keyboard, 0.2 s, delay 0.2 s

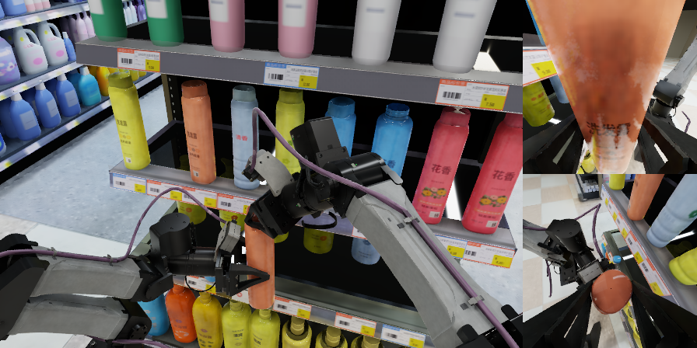R -2 426 526, -59 65 47, 60 -3 80, 49. L 3 554 520, 100 3 -4, -4 -6 -100, 59. Camera 765, 0 55 84, 100 0 0

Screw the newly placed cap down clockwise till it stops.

R> r1 s1 e3 x43 L> r1 w2 q3 x40
